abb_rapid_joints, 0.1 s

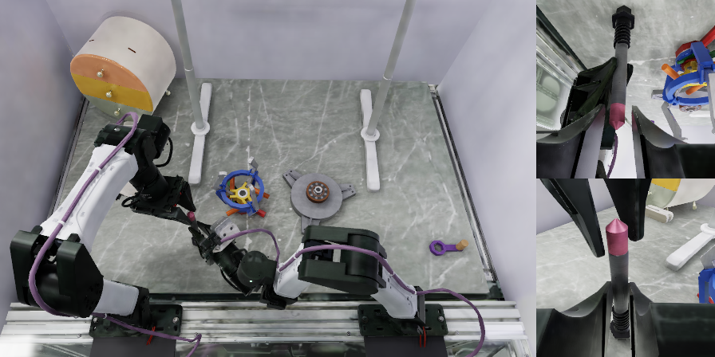R joints 79 126 49 86 34 -5, 188 175 110, 70 70 13, 71 -71 -1, 16. L joints -12 79 70 -82 12 -89, 195 192 166, -8 -20 -98, 97 -24 -3, 29. Camera -175 42 954, 51 -4 -86, -1 -100 4
T_ROB_R: MoveAbsJ [79.4,126.2,49.5,85.7,34.3,-4.8], vmax, fine, tool0;
T_ROB_R: g_MoveTo 15.7;
T_ROB_L: MoveAbsJ [-12.3,79.3,69.8,-82.3,11.7,-88.6], vmax, fine, tool0;
T_ROB_L: g_MoveTo 28.7;

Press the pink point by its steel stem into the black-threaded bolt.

T_ROB_R: MoveAbsJ [79.2,124.9,48.7,84.1,34.1,-4.6], vmax, fine, tool0;
T_ROB_R: g_MoveTo 0.0;
T_ROB_L: MoveAbsJ [-14.4,80.2,79.4,-89.9,12.7,-90.8], vmax, fine, tool0;
T_ROB_L: g_MoveTo 29.7;
